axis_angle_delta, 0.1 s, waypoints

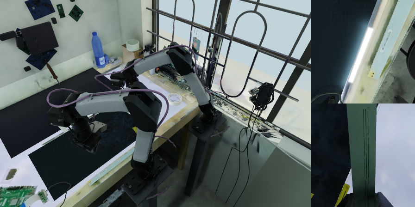R 325 19 74, 2 0 -100, 40 -92 1, 15. L 189 351 157, -1 0 -100, -94 -34 1, 39. Camera -330 493 856, 52 -51 -69, -70 -72 0

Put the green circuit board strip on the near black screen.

right position: -0.8 4.6 -0.9; rotation: -0.03 0.20 -0.98 5.9; gripper: 0.7
left position: 0.0 0.0 0.0; rotation: -0.62 0.23 -0.75 0.4; gripper: 3.9
